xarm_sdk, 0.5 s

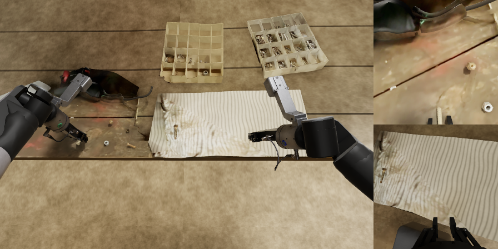R 505 -185 111, 40 28 -87, 24 -95 -20, 20. L 544 361 6, 10 -5 -99, -42 -91 0, 24. Camera 156 -7 858, 46 2 -89, 1 -100 -2
right.set_servo_cartesian([505.4, -185.1, 110.9, -167.3, -26.5, 8.6])
right.set_gripper_position(238)
left.set_servo_cartesian([543.9, 361.2, 5.5, -179.9, -6.4, -24.7])
left.set_gripper_position(290)

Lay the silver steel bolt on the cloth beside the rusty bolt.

right.set_servo_cartesian([505.5, -185.2, 110.9, -167.4, -26.5, 8.7])
right.set_gripper_position(236)
left.set_servo_cartesian([542.3, 361.5, 2.8, -179.8, -6.4, -25.1])
left.set_gripper_position(13)
